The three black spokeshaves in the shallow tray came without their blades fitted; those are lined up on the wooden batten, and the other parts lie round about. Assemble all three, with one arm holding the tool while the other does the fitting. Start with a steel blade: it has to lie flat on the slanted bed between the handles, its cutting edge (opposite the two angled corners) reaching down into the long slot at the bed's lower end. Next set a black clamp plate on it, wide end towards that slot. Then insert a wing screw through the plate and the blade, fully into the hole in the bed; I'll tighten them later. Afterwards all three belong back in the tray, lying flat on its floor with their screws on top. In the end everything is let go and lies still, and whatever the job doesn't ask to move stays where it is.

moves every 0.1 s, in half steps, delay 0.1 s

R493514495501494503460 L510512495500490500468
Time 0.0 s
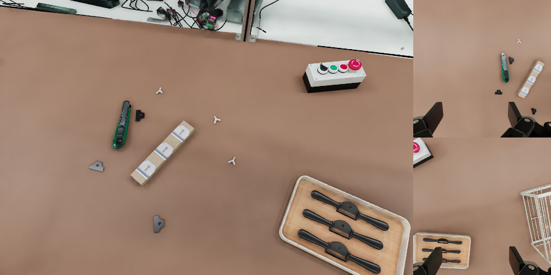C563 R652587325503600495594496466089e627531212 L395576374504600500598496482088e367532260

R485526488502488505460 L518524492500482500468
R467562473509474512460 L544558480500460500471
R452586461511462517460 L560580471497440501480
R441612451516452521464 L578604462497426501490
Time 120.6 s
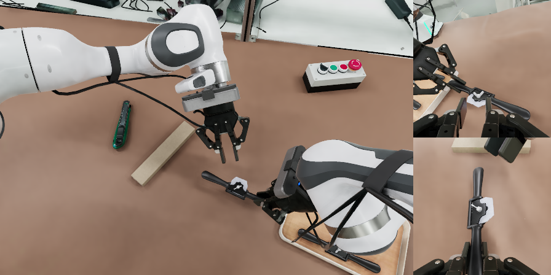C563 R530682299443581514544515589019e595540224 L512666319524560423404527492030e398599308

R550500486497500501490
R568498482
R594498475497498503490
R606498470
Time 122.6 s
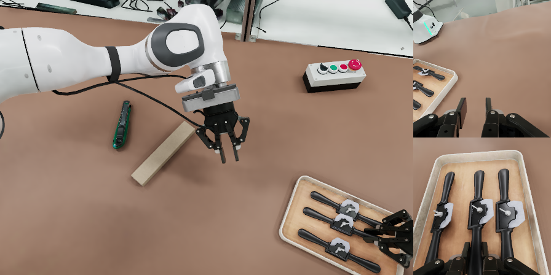C563 R598692279444581518542509590019e618533220 L512666319524560423404527492030e398599308

R493510485508500495490
R495508490506500496490
R498506495
R498506495
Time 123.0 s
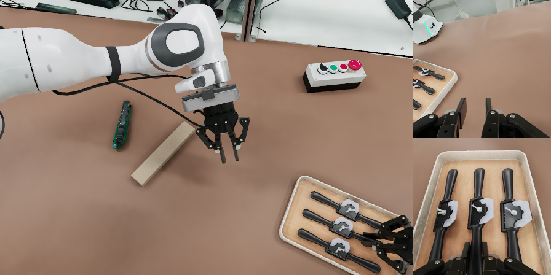C563 R597693276446581522542503591019e617533219 L512666319524560423404527492030e398599308

R499504497
hold
hold
hold
R500502500501500498514
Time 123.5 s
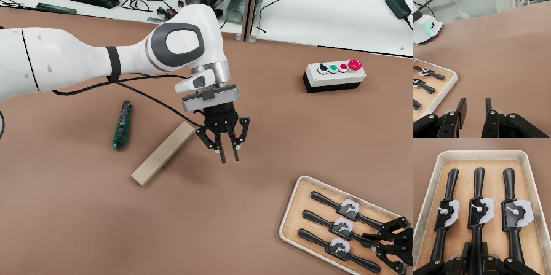C563 R597693276446581522542503591019e617533219 L512666319524560423404527492030e398599308

R500502500501500498511
R500502500500500500511
hold
R502480501
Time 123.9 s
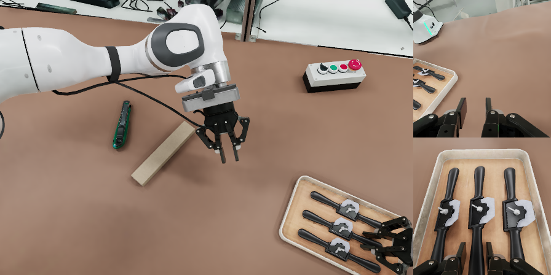C563 R597694276446581522542503591031e618532217 L512666319524560423404527492030e398599308

R501460503
R505428498
R507412492
R517400489
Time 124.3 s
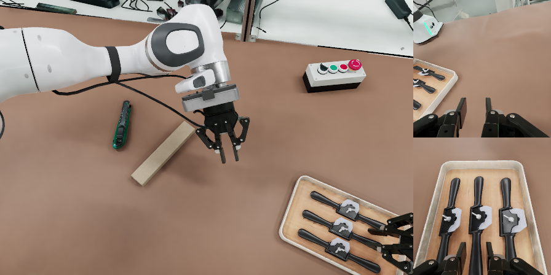C563 R597682276446581523542503591031e624530203 L512666319524560423404527492030e398599308

R522398487
R520424486
R513448488
R505484493
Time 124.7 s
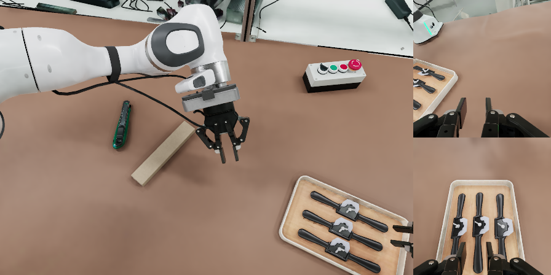C563 R601665274446581523542503591031e634529178 L512666319524560423404527492030e398599308

R503494499
hold
hold
hold
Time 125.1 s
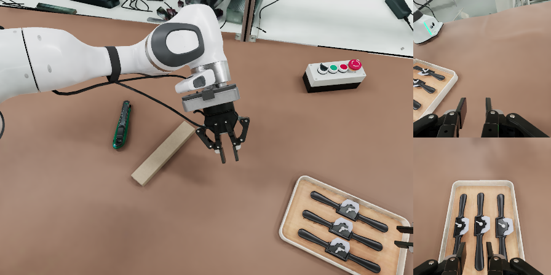C563 R601665274446581523542503591031e634530175 L512666319524560423404527492030e398599308

hold
hold
hold
hold
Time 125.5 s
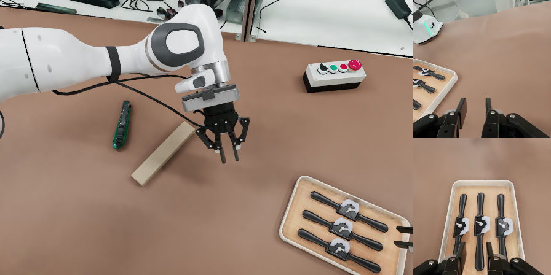C563 R601665274446581522542503591031e634530175 L512666319524560423404527492030e398599308

hold
hold
hold
hold
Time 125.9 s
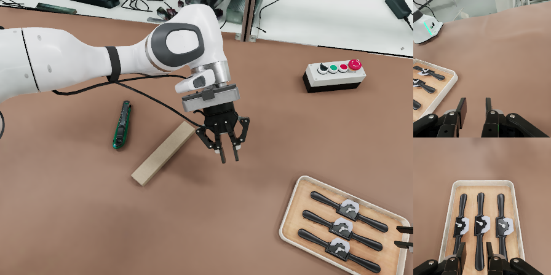C563 R601665274446581522542503591031e634530175 L512666319524560423404527492030e398599308

hold
hold
hold
hold
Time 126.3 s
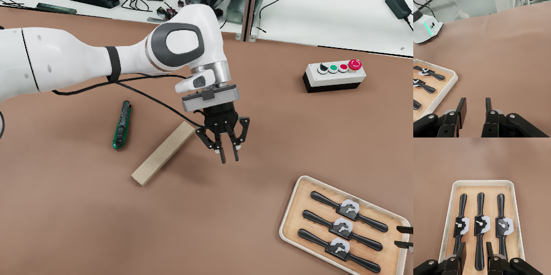C563 R601665274446581522542503591031e634530175 L512666319524560423404527492030e398599308

done
